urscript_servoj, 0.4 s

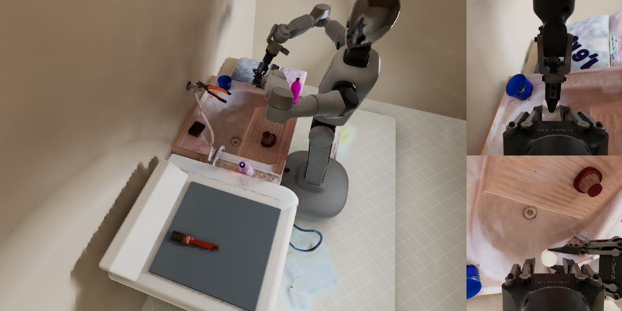R joints 15 35 -50 118 -34 41 -47, 453 -51 191, 29 53 -80, -39 83 41, 48. L joints 132 47 -85 -124 -79 30 -11, 456 -35 181, 48 -54 -69, -87 -20 -45, 29. Camera 185 1154 1261, 18 -52 -84, -95 -32 0
servoj([0.2648, 0.6046, -0.8663, 2.0519, -0.5879, 0.7084, -0.8141]) # right
rq_move(135) # right
servoj([2.3024, 0.8231, -1.4848, -2.1690, -1.3719, 0.5160, -0.1988]) # left
rq_move(181) # left

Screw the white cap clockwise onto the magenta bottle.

servoj([0.2762, 0.6371, -0.9160, 2.0345, -0.6199, 0.6799, -0.7983]) # right
rq_move(211) # right
rq_move(210) # left
